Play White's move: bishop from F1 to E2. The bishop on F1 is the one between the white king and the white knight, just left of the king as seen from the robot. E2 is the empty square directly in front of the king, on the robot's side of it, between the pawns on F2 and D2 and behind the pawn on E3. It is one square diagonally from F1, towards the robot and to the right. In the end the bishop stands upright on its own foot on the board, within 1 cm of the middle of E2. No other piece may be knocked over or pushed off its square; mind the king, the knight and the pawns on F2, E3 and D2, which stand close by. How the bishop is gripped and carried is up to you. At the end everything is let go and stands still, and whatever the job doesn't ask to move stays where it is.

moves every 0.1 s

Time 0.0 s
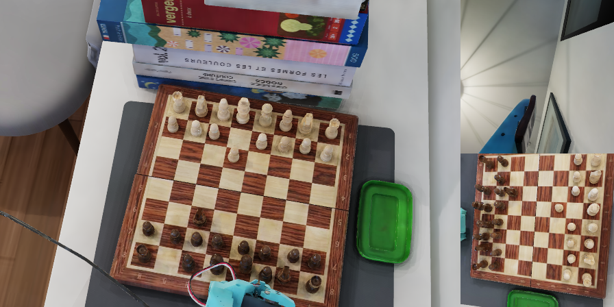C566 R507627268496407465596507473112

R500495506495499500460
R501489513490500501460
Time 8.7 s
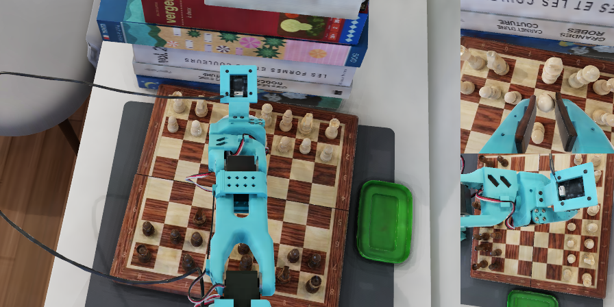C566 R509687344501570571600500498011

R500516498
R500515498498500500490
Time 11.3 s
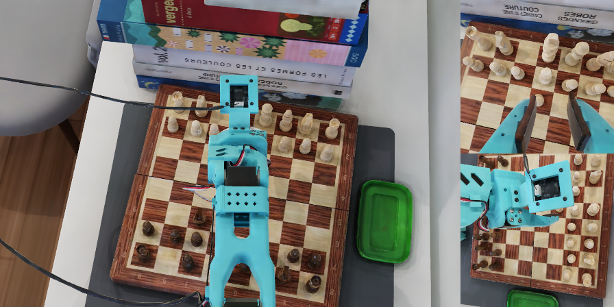C566 R509681337502574568600499498019

R499486496504499500500
R499490499503499500500
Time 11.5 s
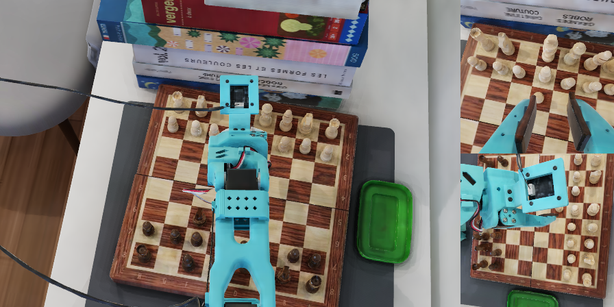C566 R509680336502573568600499498019

R498492500503499500500
R498494501503499500500
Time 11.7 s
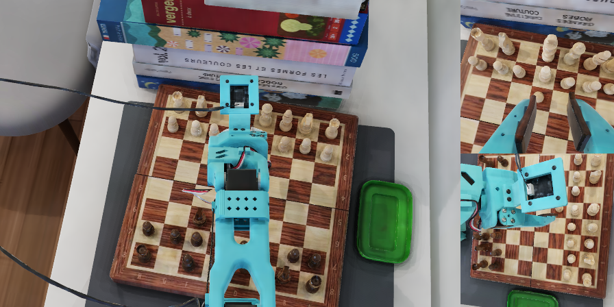C566 R509680336502573568600499498019

R499494501503500500500
R499494501
R498494501
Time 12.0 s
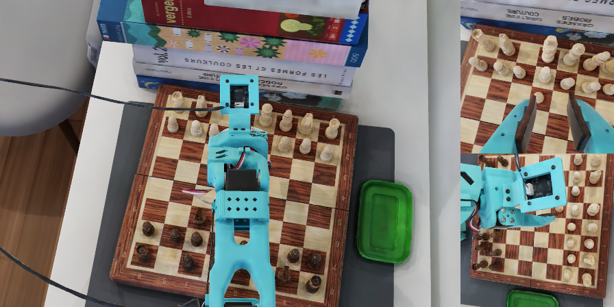C566 R509679336502573569600499498019

R499495501
R499497500
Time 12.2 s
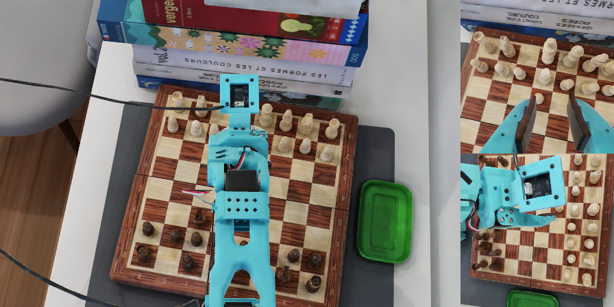C566 R509679337502572570600499498019

hold
hold
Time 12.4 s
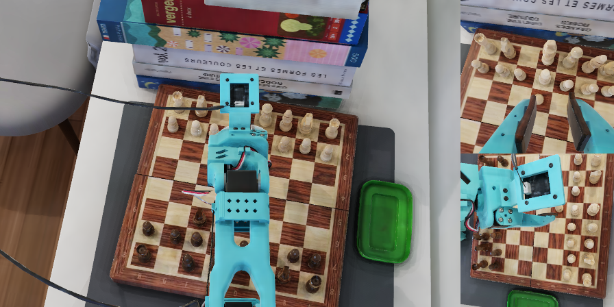C566 R509678337502571570600499498019

hold
hold
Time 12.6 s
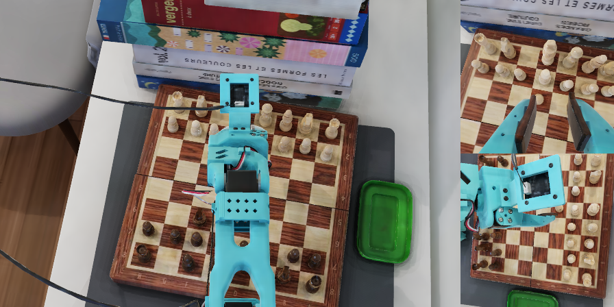C566 R509678337502571570600499498019

hold
hold
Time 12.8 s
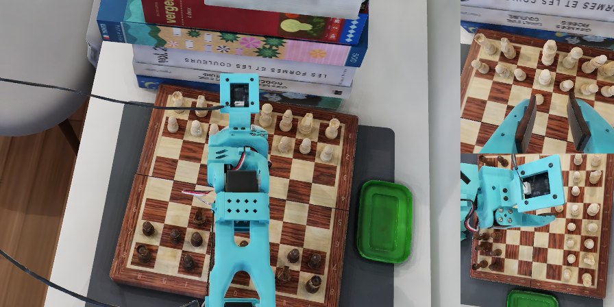C566 R509678337502571570600499498019

hold
hold
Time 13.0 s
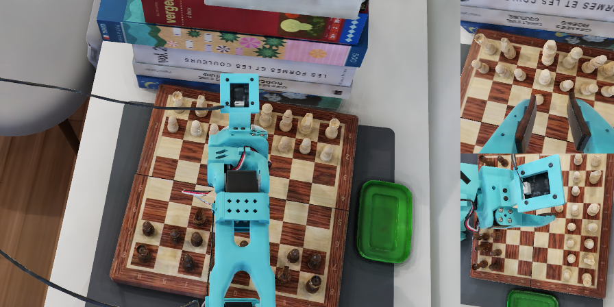C566 R509678337502571570600499498019

hold
hold
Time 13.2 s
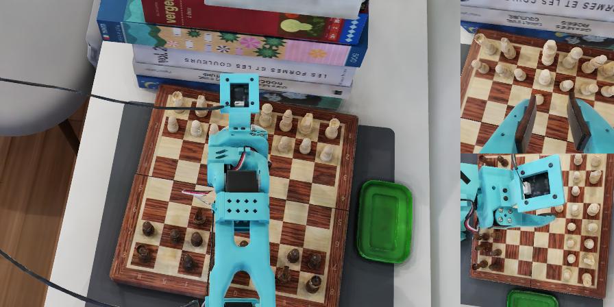C566 R509678337502571570600499498019

hold
hold
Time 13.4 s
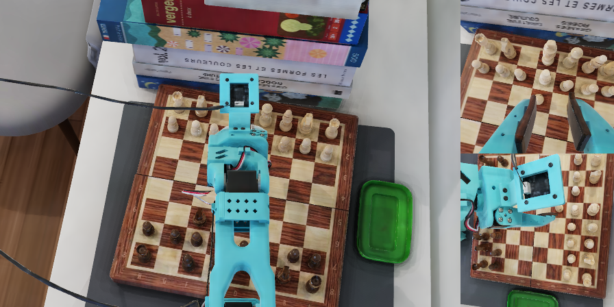C566 R509678337502571570600499498019

hold
hold
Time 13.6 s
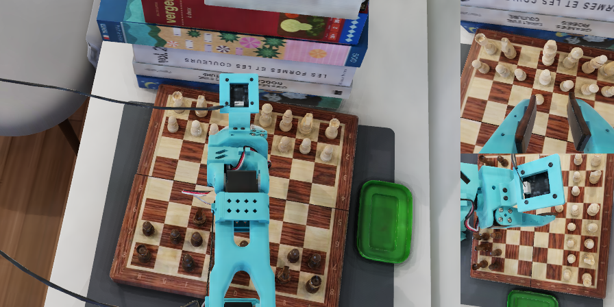C566 R509678337501571570600499498019

done
